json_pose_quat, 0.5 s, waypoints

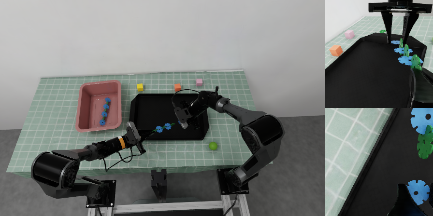R 278 -99 104, 2 38 -92, 92 36 17, 31. L 211 55 147, 39 -87 -30, -92 -37 -13, 1. Camera -111 20 932, 49 -3 -87, -8 -100 -1
{"right": {"position": [0.278, -0.099, 0.104], "rotation": [0.098, -0.540, -0.818, -0.169], "gripper": 0.031}, "left": {"position": [0.211, 0.055, 0.147], "rotation": [0.287, 0.645, -0.483, 0.518], "gripper": 0.001}}

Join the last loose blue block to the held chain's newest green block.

{"right": {"position": [0.276, -0.097, 0.111], "rotation": [0.102, -0.536, -0.820, -0.170], "gripper": 0.025}, "left": {"gripper": 0.000}}
